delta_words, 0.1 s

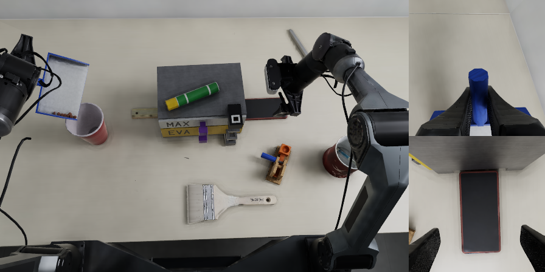R 208 771 413, -33 94 -1, -5 0 100, 94. L -384 600 365, -44 77 46, 22 -40 89, 17. Camera 848, 2 93 36, 100 -2 0

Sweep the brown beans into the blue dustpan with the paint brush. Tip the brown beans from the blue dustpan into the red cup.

R up 3 away 4 tipleft 1 open 1 L right 2 up 4 away 4 tipnear 1 ccw 1 tipleft 3 close 17
